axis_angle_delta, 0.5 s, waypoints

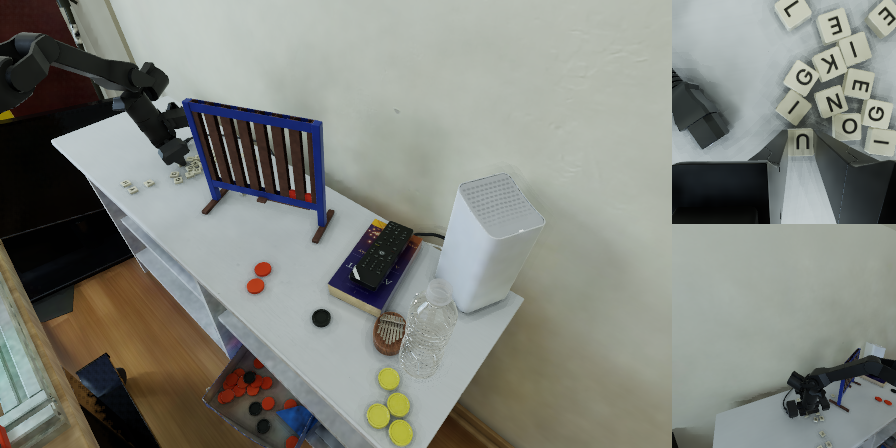R 481 277 14, 27 -6 -96, -17 -99 2, 15. Camera 192 -578 567, 50 51 -70, 70 -71 -1

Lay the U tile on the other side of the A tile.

position: -0.1 -0.2 2.0; rotation: -0.69 0.72 -0.02 0.5; gripper: 0.9
